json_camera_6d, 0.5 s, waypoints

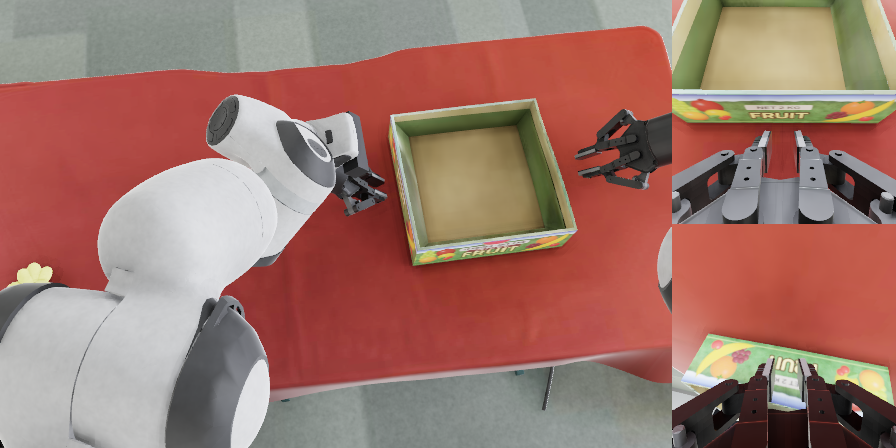R 420 -101 1053, -66 21 72, 13 98 -17, 21. L 63 -59 1042, 63 22 74, 14 91 -38, 21. Camera 1001, 0 -38 -93
{"right": {"position": [0.420, -0.101, 1.053], "rotation": [0.738, 0.019, 0.674, 0.130, 0.977, -0.170], "gripper": 0.021}, "left": {"position": [0.063, -0.059, 1.042], "rotation": [0.764, -0.343, -0.547, 0.136, 0.914, -0.383], "gripper": 0.021}}

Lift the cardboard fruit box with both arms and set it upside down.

{"right": {"position": [0.403, -0.098, 1.059], "rotation": [0.744, 0.019, 0.668, 0.130, 0.976, -0.173], "gripper": 0.021}, "left": {"position": [0.075, -0.060, 1.049], "rotation": [0.760, -0.343, -0.552, 0.135, 0.914, -0.383], "gripper": 0.021}}
